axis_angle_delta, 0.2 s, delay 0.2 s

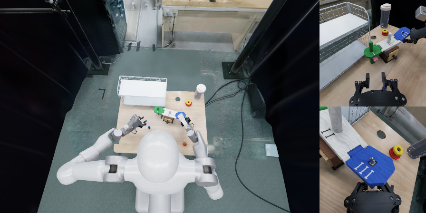R 424 -193 76, 73 16 -66, 50 -79 36, 21. L 373 142 186, 62 -63 -47, -71 -70 0, 31. Camera -17 -4 1415, 38 2 -92, 3 -100 -1

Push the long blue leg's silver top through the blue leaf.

right position: 0.2 1.2 -2.3; rotation: 0.90 -0.44 0.06 22.8; gripper: 1.8
left position: 0.0 0.0 0.0; gripper: 3.2
